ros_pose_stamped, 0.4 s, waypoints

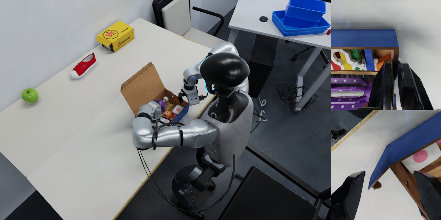R 211 -102 72, -2 1 -100, 57 82 0, 60. L 225 128 63, -1 0 -100, 0 100 0, 5. Camera -145 516 958, 37 -46 -81, -78 -63 0
right_pose: {position: {x: 0.2115, y: -0.1020, z: 0.0716}, orientation: {x: -0.297, y: -0.955, z: -0.002, w: 0.013}}
right_gripper: {position: 0.0604}
left_pose: {position: {x: 0.2253, y: 0.1275, z: 0.0626}, orientation: {x: 0.002, y: -1.000, z: 0.002, w: 0.005}}
left_gripper: {position: 0.0051}

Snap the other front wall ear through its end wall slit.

right_pose: {position: {x: 0.2175, y: -0.1024, z: 0.0635}, orientation: {x: -0.222, y: -0.975, z: 0.001, w: 0.005}}
right_gripper: {position: 0.0424}
left_pose: {position: {x: 0.2261, y: 0.1280, z: 0.0634}, orientation: {x: 0.002, y: -1.000, z: 0.001, w: 0.005}}
left_gripper: {position: 0.0011}
